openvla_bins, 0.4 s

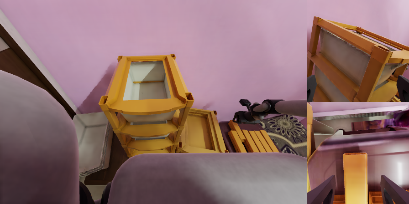R 542 120 690, 4 41 91, 100 5 -7, 51. L -272 47 301, 66 -63 40, 68 28 -68, 89. Base. Camera 721, -1 -69 -72

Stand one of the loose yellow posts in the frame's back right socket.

127 132 133 128 128 127 147 128 128 128 128 128 128 254 128 128 128
